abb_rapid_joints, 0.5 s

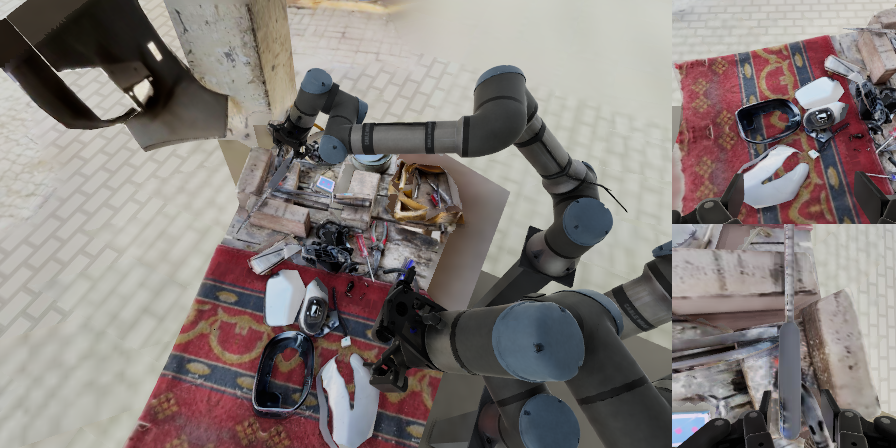R joints -76 -139 -56 -54 97 -79, 886 -155 193, 32 21 -92, 94 4 34, 45. L joints -45 -52 -110 -85 70 40, 373 333 483, 49 1 -87, 2 -100 0, 88. Camera 361 503 1122, 24 -46 -85, -89 -45 0
T_ROB_R: MoveAbsJ [-76.0,-138.6,-56.2,-53.6,97.4,-79.2], vmax, fine, tool0;
T_ROB_R: g_MoveTo 44.7;
T_ROB_L: MoveAbsJ [-44.6,-52.3,-110.0,-85.5,70.0,40.5], vmax, fine, tool0;
T_ROB_L: g_MoveTo 87.6;

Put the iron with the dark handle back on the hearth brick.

T_ROB_R: MoveAbsJ [-76.3,-136.4,-57.1,-55.2,97.5,-79.5], vmax, fine, tool0;
T_ROB_R: g_MoveTo 45.0;
